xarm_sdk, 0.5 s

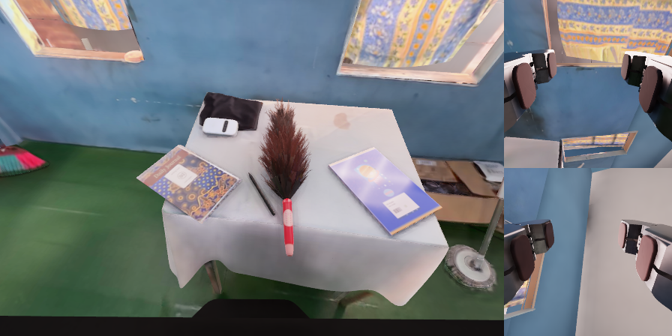R 423 -519 370, 38 56 73, -92 18 34, 101. L 654 834 108, 95 -25 17, -17 5 98, 102. Base. Head 0 50. Camera 62 -1 503, 65 0 -76, 1 -100 0
right.set_servo_cartesian([422.8, -519.1, 370.4, 25.1, 36.1, 94.3])
right.set_gripper_position(850)
left.set_servo_cartesian([654.3, 833.5, 107.6, 80.0, 0.1, 75.0])
left.set_gripper_position(850)
base.move(0.0, 0.0, 0.0)
head.move(0.0, 49.7)

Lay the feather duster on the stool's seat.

right.set_servo_cartesian([390.4, -391.0, 329.4, -9.9, 85.0, 65.4])
base.move(0.1, 0.0, -0.2)
